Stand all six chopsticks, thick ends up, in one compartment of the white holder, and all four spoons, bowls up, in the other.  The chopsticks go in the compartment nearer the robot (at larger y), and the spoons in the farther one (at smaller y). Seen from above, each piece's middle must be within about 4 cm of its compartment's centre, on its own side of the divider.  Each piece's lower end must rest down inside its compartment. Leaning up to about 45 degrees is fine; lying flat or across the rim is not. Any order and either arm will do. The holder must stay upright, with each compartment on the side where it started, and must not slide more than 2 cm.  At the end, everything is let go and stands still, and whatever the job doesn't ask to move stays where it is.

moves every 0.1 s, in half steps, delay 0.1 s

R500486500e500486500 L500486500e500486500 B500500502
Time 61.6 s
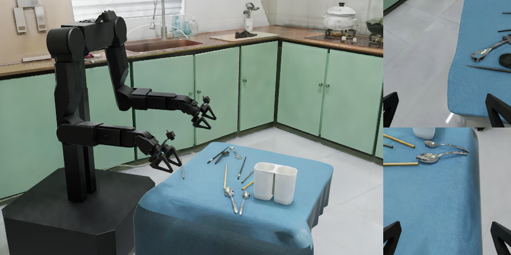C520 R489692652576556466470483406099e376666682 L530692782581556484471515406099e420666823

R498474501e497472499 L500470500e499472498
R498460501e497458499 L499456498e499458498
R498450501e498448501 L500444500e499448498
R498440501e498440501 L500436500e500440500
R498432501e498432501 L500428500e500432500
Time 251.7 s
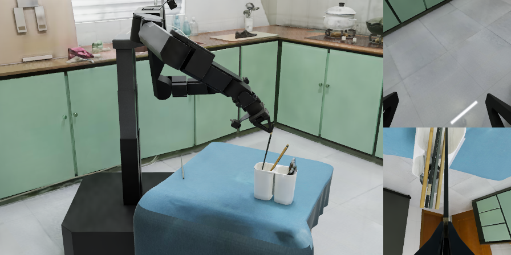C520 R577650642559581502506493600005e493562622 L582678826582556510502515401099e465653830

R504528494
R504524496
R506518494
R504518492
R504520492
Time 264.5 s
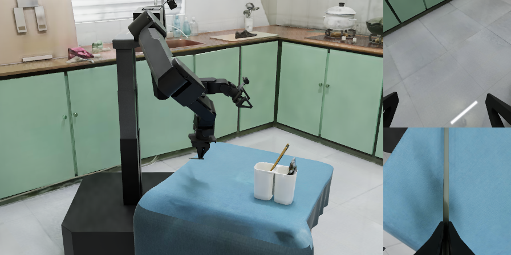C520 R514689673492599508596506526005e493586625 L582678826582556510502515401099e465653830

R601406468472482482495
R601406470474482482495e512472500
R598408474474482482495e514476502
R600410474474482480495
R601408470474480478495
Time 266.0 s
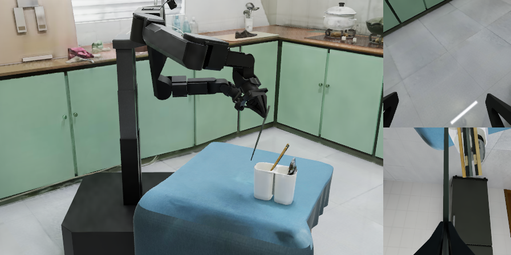C520 R572634640543570443576506565005e505563629 L582678826582556510502515401099e465653830

R534462491492492488495e508464508
R524484494494494490495e512474508
R516504496496496496495
R508534498
R504556498
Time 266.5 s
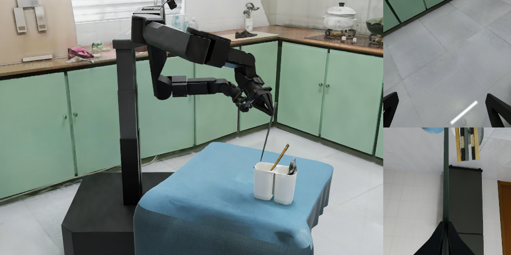C520 R577632638551564442573505569005e508560630 L582678826582556510502515401099e465653830

R494550500
R494548498
R502552498
R496558500
R494554500
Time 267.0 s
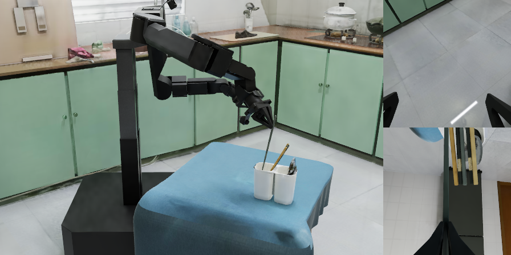C520 R577646639550564442573505569005e511566632 L582678826582556510502515401099e465653830

R502542496
R500542498
R500526498
R500518498
R502516498
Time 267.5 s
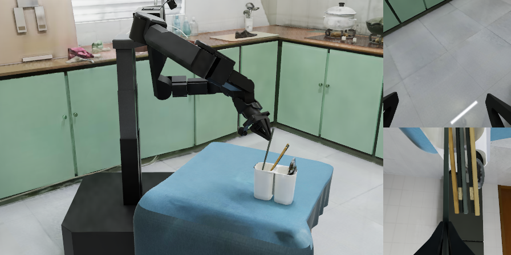C520 R576657639550564442573506568005e514572635 L582678826582556510502515401099e465653830

R500520498
R502518500
R502510498
R502508498
R502510498
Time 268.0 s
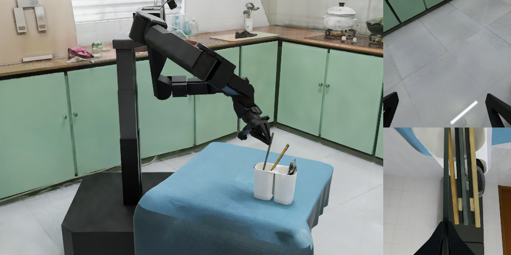C520 R576661639550564442573506568005e515574635 L582678826582556510502515401099e465653830

R500512500
R500510500
R502506500
R502500498498500498532
R502498500498500498532
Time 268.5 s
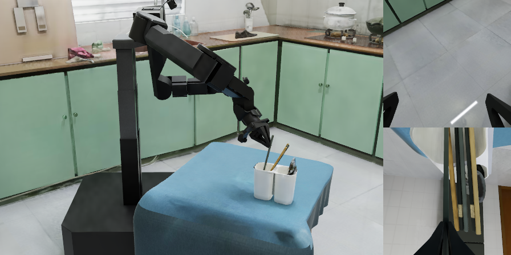C520 R576663639550564441573506568008e515576636 L582678826582556510502515401099e465653830

R502498500500500500525
R502498502502500500506
R504496500
R502496500
R502496500
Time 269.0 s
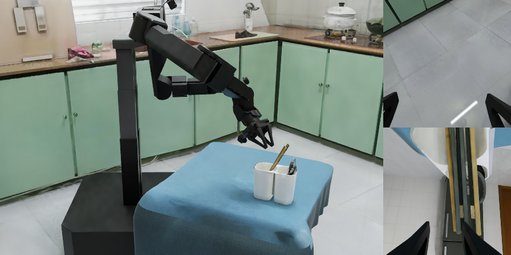C520 R576664639550564441573506568035e515576636 L582678826582556510502515401099e465653830

hold
R502496500
R502496500
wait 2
R496494506
R492488510
R484476518
R479460532
R475450544
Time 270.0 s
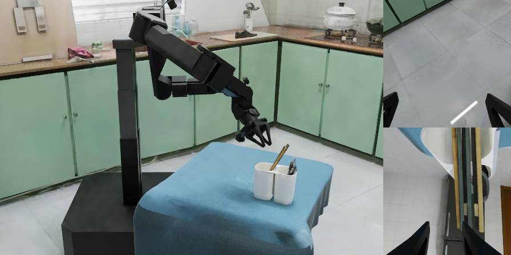C520 R573662640548563439574508567035e514576635 L582678826582556510502515401099e465653830

R475448552504496496500
R469458557504496496500
R469470555504496498500
R473482546504496500500
R469496535
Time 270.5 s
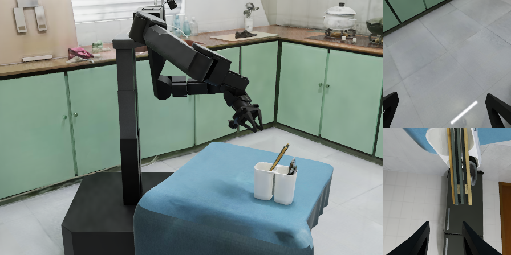C520 R567651650550562439574506567035e511574633 L582678826582556510502515401099e465653830

R471498530
R478498528
R482498524
R484500522
R486502520e506490504
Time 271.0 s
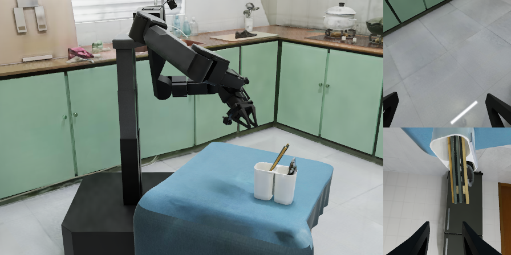C520 R562650655550562439574507567035e511575633 L582678826582556510502515401099e465653830

R486502520e508488504
R488496518
R494492522
R494494520
R498498516
